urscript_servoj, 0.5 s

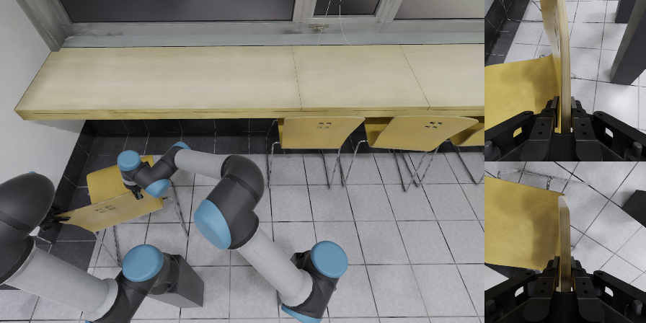R joints -125 -45 75 -134 -83 114, 325 442 59, 4 25 -97, -85 -50 -16, 11. L joints -120 -66 108 -108 -119 148, 222 717 61, 25 -54 -80, -97 -19 -17, 12. Camera -187 -21 1090, 54 0 -84, -2 -100 -1
servoj([-2.1829, -0.7845, 1.3117, -2.3333, -1.4545, 1.9972]) # right
rq_move(222) # right
servoj([-2.0918, -1.1530, 1.8808, -1.8923, -2.0730, 2.5895]) # left
rq_move(218) # left

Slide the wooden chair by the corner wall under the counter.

servoj([-2.2086, -0.8117, 1.3511, -2.3521, -1.4476, 1.9902]) # right
rq_move(255) # right
servoj([-2.1292, -1.1693, 1.9074, -1.9244, -2.0834, 2.5653]) # left
rq_move(255) # left
